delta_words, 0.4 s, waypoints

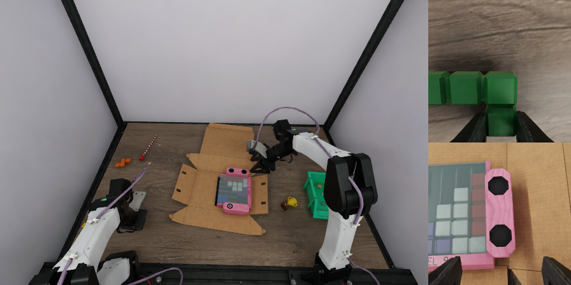R 172 701 523, -61 78 9, 15 1 99, 55. L -272 771 309, 3 97 24, 99 0 -12, 20. Camera 804, 1 73 68, 100 -1 0

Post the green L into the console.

R left 1 up 1 away 1 tipaway 0 open 1 L right 50 up 30 away 20 tipaway 1 cw 19 close 5
